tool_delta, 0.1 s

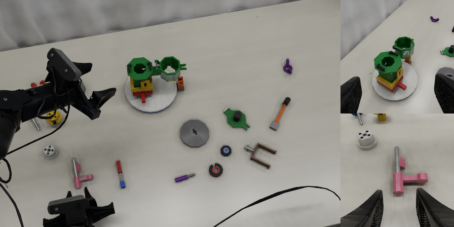R -229 945 212, -23 53 82, 97 5 24, 34. L -161 739 423, 64 49 59, 67 0 -74, 79. Camera 986, 0 91 42, 100 0 0

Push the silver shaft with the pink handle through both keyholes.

R499499512500499499498 L500500500500500500501
